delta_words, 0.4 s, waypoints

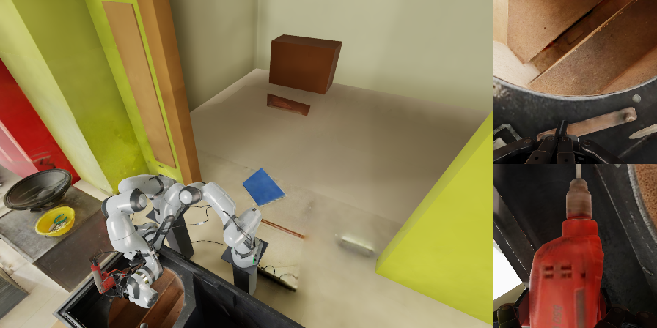R -768 1359 549, -88 29 39, 3 83 -55, 78. L -667 1490 721, -5 100 -4, -93 -6 -36, 1. Camera 1507, 0 66 75, 100 0 0

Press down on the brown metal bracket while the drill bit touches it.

R right 0 tipaway 0 close 40 L left 3 down 2 away 1 tipaway 1 tipleft 1 close 1
